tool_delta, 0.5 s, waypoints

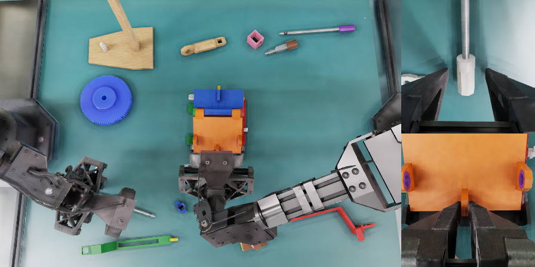R 2 767 126, 2 65 76, 100 0 -3, 6. L -277 778 36, -5 100 2, -32 0 -95, 32. Camera 792, -4 97 22, 100 5 0

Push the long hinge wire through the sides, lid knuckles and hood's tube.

R500500500500500500494 L499500500500500500468
